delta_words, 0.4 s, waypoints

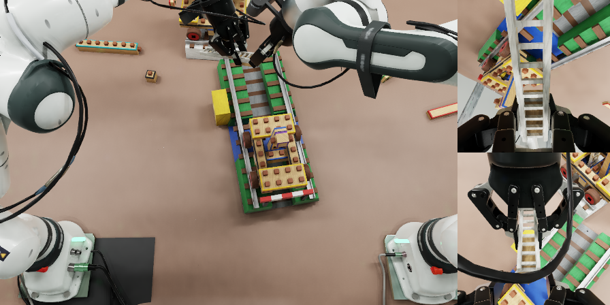R 73 718 529, -39 91 10, 60 18 78, 56. L 27 760 559, 41 76 -50, 61 18 77, 32. Camera 1035, -1 94 35, 100 1 0

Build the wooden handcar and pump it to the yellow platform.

R left 8 down 14 away 9 tipnear 2 ccw 1 tipright 2 open 1 L up 1 near 1 tipaway 0 close 32
